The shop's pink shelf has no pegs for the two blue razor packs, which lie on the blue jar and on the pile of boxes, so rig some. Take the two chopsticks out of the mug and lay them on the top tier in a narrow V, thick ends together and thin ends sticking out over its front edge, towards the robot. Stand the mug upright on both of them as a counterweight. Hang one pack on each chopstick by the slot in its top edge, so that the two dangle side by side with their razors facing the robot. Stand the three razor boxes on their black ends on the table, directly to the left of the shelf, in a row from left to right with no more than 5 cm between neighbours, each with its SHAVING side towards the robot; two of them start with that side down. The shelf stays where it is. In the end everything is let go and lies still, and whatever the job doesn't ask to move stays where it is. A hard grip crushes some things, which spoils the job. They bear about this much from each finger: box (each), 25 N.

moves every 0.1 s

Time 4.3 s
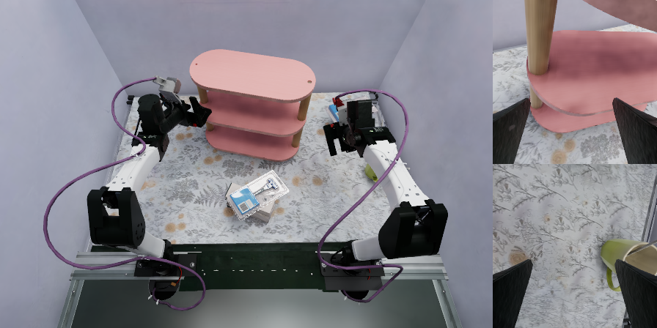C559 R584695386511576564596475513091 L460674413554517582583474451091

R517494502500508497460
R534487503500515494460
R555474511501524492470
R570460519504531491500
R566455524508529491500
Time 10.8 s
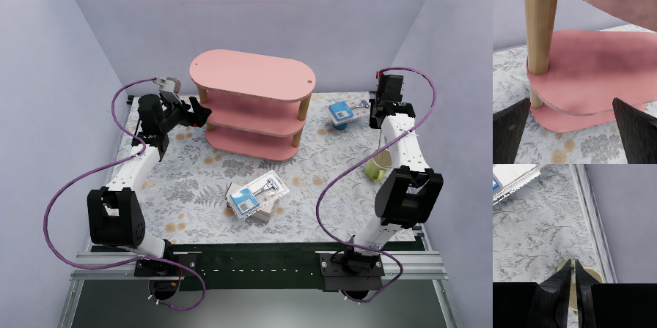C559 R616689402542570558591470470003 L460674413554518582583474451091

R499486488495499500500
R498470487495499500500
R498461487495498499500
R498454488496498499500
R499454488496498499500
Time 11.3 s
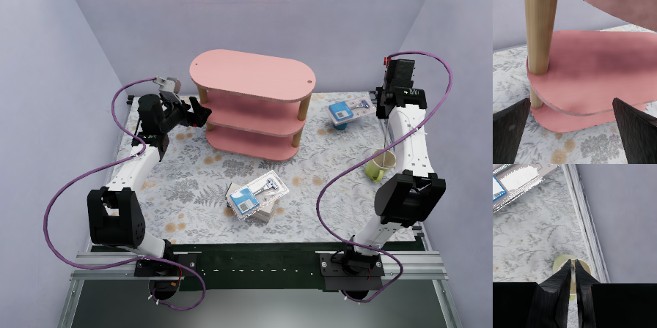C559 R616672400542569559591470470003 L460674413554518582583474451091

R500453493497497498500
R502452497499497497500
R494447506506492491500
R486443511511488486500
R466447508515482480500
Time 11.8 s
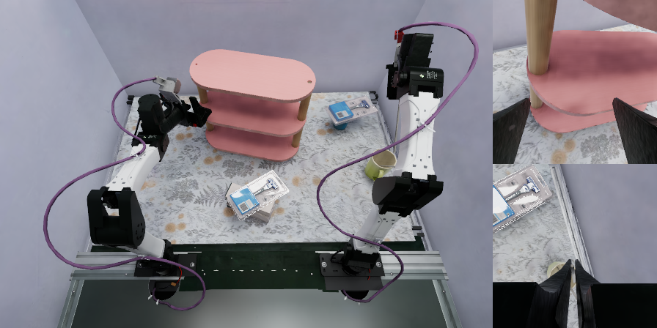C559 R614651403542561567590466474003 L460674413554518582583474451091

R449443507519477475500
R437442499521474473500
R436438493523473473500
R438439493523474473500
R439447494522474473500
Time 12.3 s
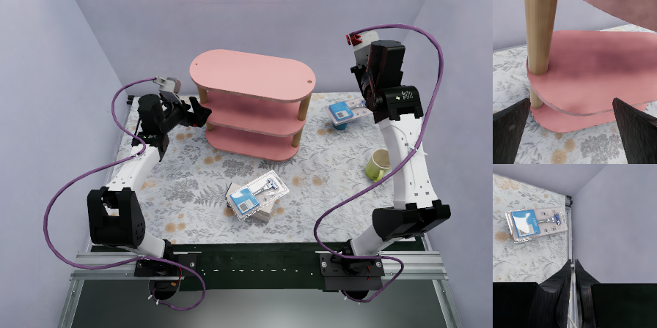C559 R590637402528540587585447497003 L460674413554518582583474451091

R437454496520474473500
R436458496519474473500
R436456495520474474500
R435455493521474474500
R434455491522473476500
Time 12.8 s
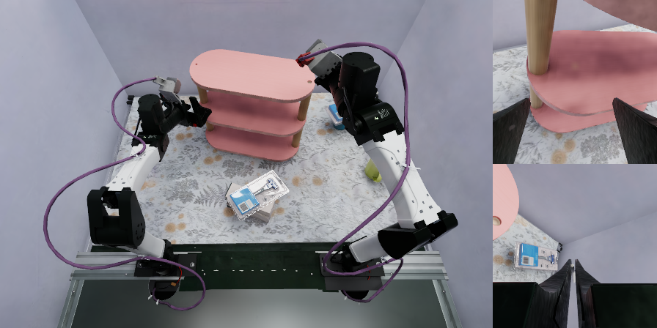C559 R560624399499517599560422514003 L460674413554518582583474451091

R432456490522472476500
R431461488522473478500
R431467486522473479500
R430479484522475481500
R430488482521476482500
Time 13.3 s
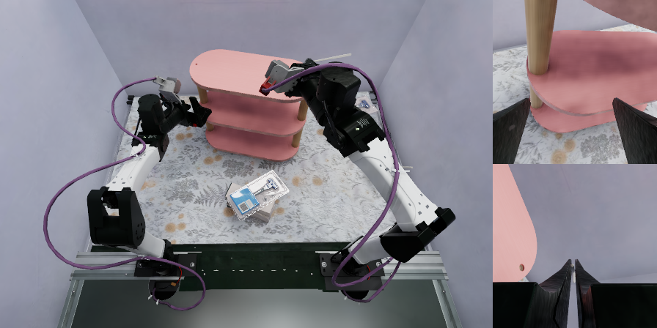C559 R534616396469503595533407514003 L460674413554518582583474451091

R429501480521477484500
R430506477521478486500
R430517475519478487500
R431523474518479487500
R440524476515482490500
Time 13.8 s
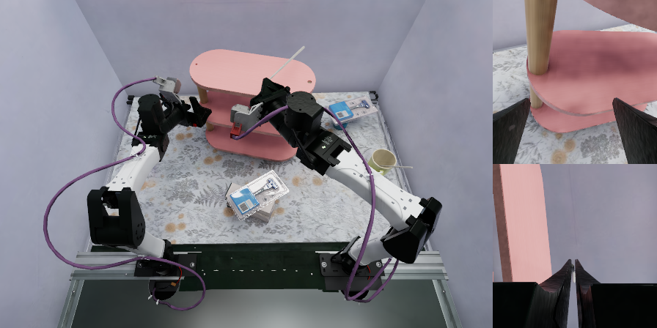C559 R507627388444500583509401507003 L460674413554518582583474451091

R447526481511484491500
R462524489507489494500
R473521493504492496500
R485513495503495498500
R490506496503497500500
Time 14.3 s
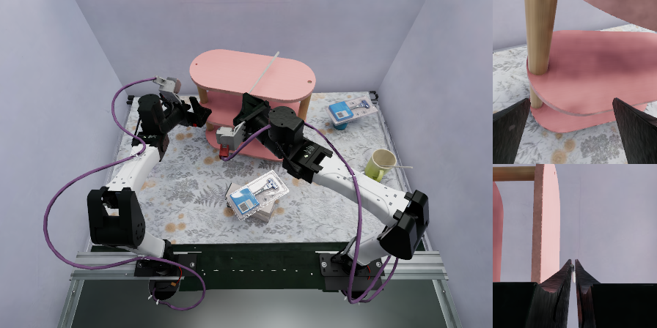C559 R496635385436503576500400504003 L460674413554518582583474451091

R493502496503497501500
R494502497503497501500
R494503497503498501500
R494503497503498500500
R495503497
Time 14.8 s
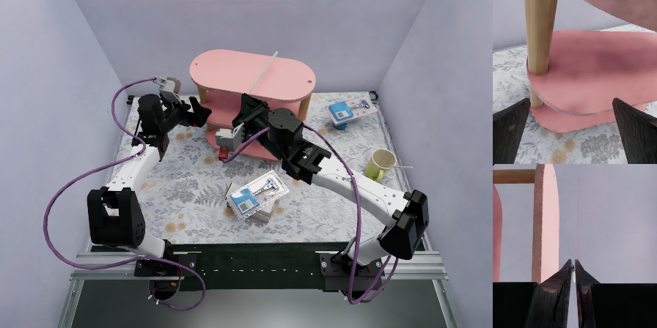C559 R495636384435502576500400502003 L460674413554518582583474451091

R496501498
hold
hold
hold
R500502500
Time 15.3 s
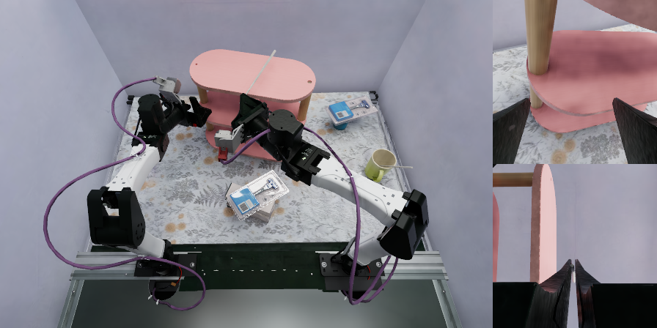C559 R494635384434500575501400500003 L460674413554518582583474451091

R500503500
R500503500
R500502500
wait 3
R499503501500499501500
R499505501500498502500
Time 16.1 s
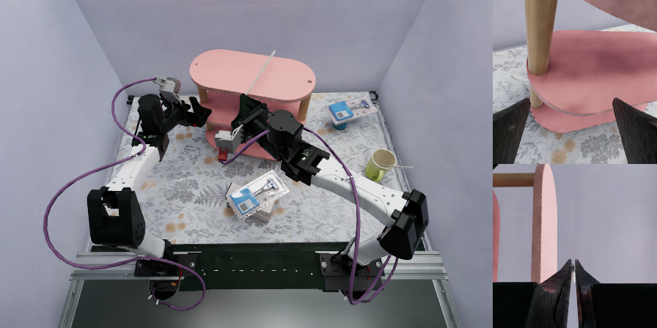C559 R494636384434500575501400501003 L460674413554518582583474451091

R499511501500497502500
R500514501501497502500
R502513501501498503500
R503510501501499503500
R505504502502500504500
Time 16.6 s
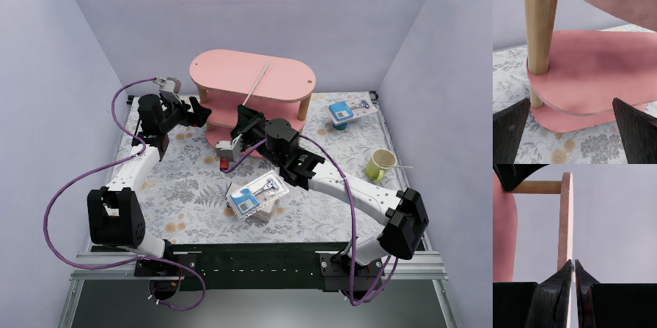C559 R492646383431504572498400503003 L460674413554518582583474451091

R506500502502501504500
R507499502502501504500
R507499503501502503500
R507500503
R507500503
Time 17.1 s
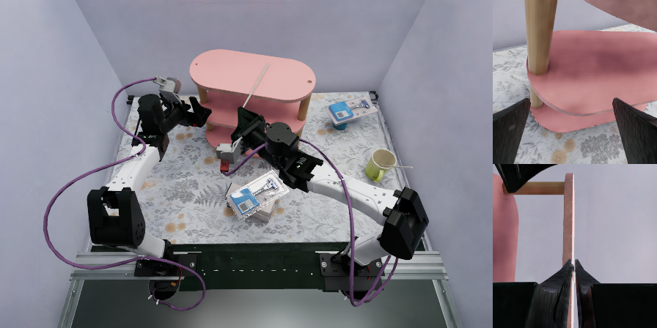C559 R492647383430501572499400501003 L460674413554518582583474451091

R507500502
R506500502
R506499502
R506499502
R506499502
R506500502
R506499502
